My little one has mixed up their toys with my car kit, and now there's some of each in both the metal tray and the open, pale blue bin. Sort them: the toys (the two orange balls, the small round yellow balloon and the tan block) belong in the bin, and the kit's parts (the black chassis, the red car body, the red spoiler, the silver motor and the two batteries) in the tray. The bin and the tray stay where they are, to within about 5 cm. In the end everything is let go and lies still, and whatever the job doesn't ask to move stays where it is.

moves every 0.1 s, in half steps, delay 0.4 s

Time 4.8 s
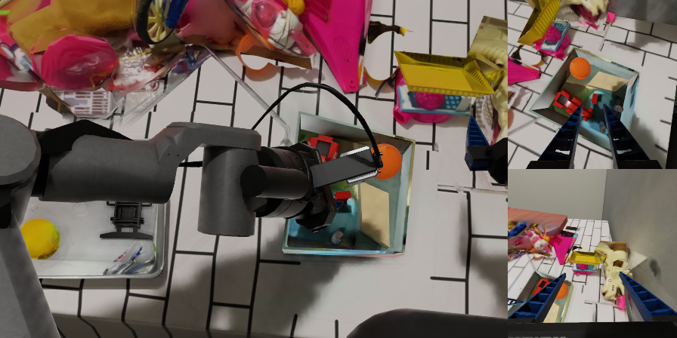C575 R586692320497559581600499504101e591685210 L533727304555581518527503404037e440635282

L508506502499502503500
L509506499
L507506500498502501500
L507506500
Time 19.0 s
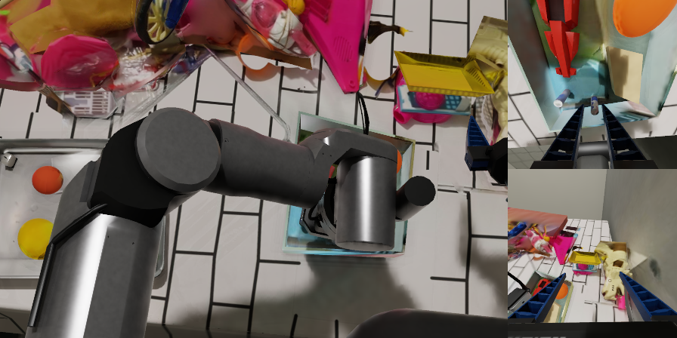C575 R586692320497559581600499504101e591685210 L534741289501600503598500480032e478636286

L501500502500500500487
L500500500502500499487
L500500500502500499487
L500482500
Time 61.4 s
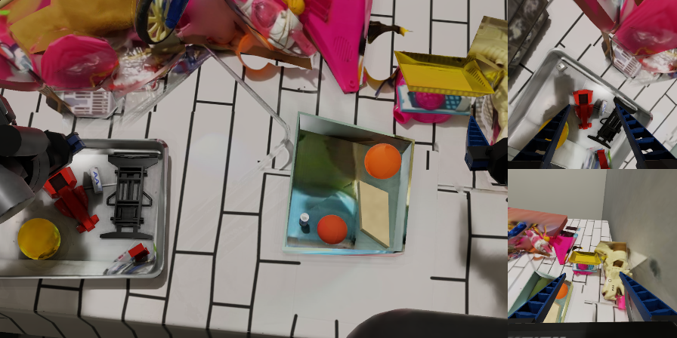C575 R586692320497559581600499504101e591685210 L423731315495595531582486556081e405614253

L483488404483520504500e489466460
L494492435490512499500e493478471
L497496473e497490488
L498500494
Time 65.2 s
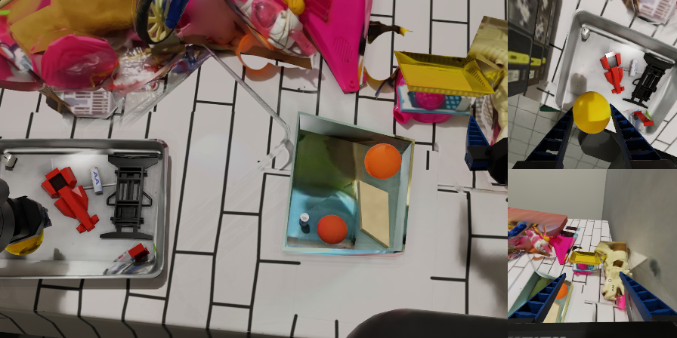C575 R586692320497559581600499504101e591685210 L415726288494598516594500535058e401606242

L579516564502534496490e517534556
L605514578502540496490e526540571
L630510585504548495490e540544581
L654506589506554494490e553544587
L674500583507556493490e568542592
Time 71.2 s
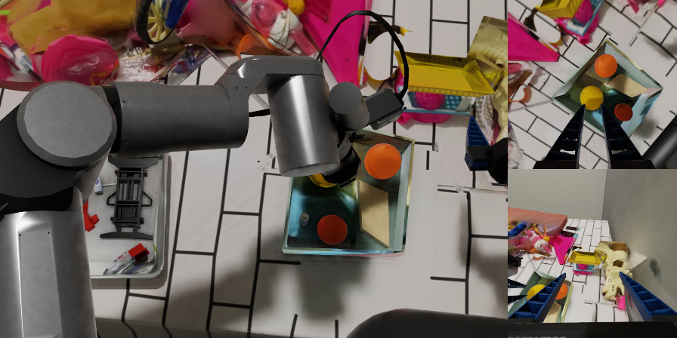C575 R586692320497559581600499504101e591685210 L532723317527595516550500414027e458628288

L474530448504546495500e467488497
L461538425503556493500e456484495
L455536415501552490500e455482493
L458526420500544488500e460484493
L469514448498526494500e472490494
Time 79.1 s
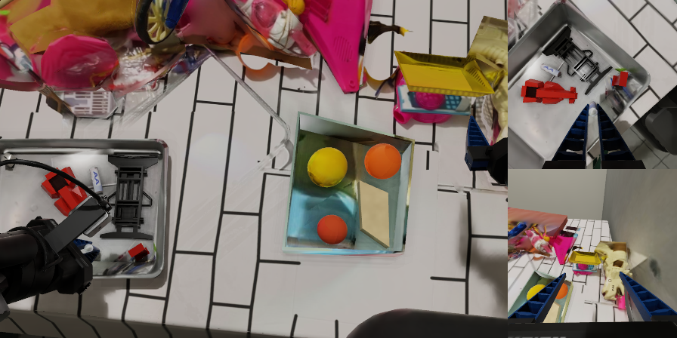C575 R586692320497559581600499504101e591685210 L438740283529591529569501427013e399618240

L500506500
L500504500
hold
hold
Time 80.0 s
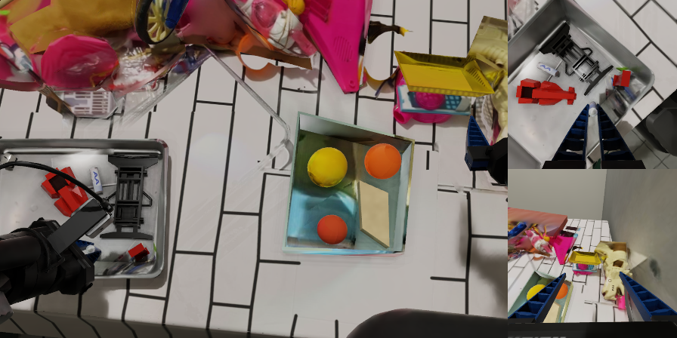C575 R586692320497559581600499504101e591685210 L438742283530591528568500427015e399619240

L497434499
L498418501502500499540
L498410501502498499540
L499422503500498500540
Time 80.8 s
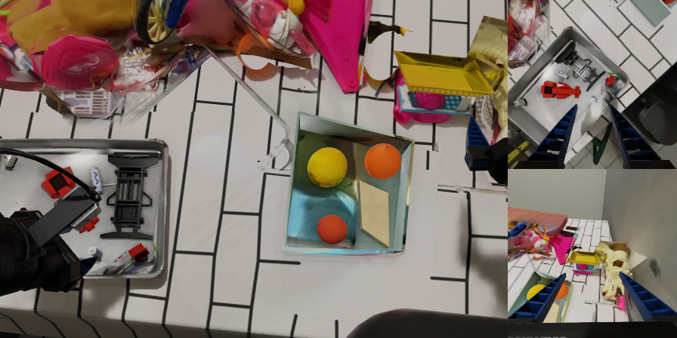C575 R586692320497559581600499504101e591685210 L438720283529592527568500427068e400602234

hold
hold
hold
hold
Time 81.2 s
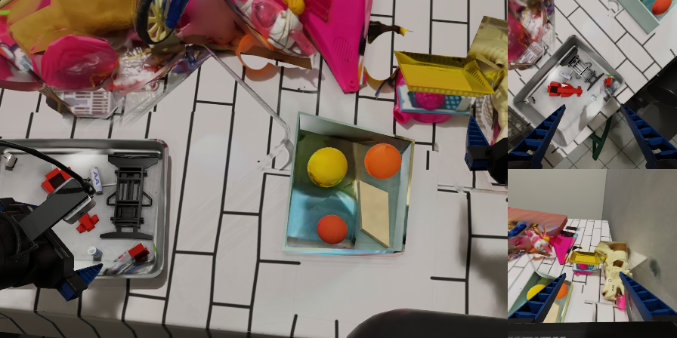C575 R586692320497559581600499504101e591685210 L438716283529592527568500427100e400598231

hold
hold
hold
hold
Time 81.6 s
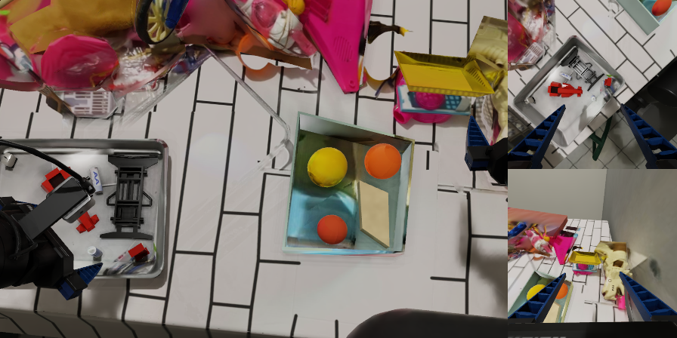C575 R586692320497559581600499504101e591685210 L438716283530592527568499427100e400598231

hold
hold
hold
hold
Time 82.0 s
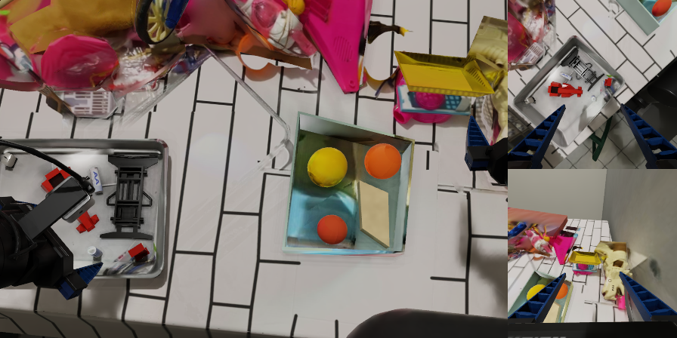C575 R586692320497559581600499504101e591685210 L438716283530591527569499427100e400598231

hold
hold
hold
hold
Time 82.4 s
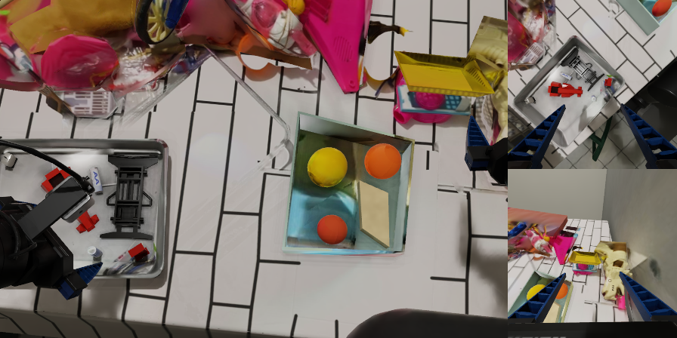C575 R586692320497559581600499504101e591685210 L438716283530591527569499427100e400598231

done
